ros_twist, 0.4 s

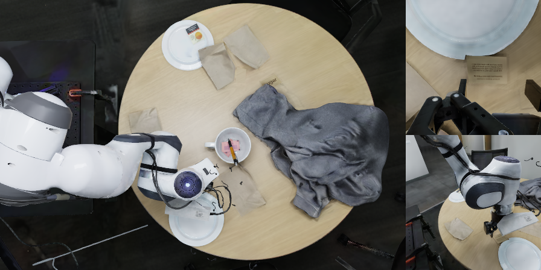R 514 -211 42, 0 2 -100, -98 22 0, 79. Camera 552 -211 1381, 0 12 -99, 100 -4 0

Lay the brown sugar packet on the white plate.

twist: {linear: {x: 0.002, y: -0.001, z: -0.001}, angular: {x: 0.00, y: 0.00, z: 0.00}}
gripper: {position: 0.080}
